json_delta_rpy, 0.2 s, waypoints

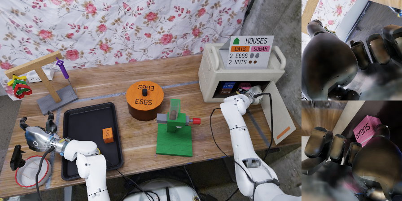R 640 -526 82, 76 -14 -64, 17 98 0, 49, tips -2 -142 241, -3 -207 242, 9 -149 145, 31 -153 139, 49 -153 126. L 551 492 198, 94 20 -27, -21 98 0, 81, tips -42 127 229, -44 223 226, -17 158 128, 3 162 122, 21 171 111. Camera 48 100 885, 60 -10 -80, -16 -99 0

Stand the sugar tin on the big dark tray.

{"right": {"position": {"x": -7.9, "y": 0.2, "z": 2.3}, "rotation": {"roll": 0.3, "pitch": 0.3, "yaw": 0.4}, "grip": 0.02, "thumb": {"thumb_x": -0.2, "thumb_y": 0.6, "thumb_z": 0.1}}, "left": {"position": {"x": 0.0, "y": 0.0, "z": -0.1}, "grip": 0.88, "thumb": {"thumb_x": 0.1, "thumb_y": 0.4, "thumb_z": 0.1}, "index": {"index_x": 0.3, "index_y": -0.8, "index_z": 0.1}}}
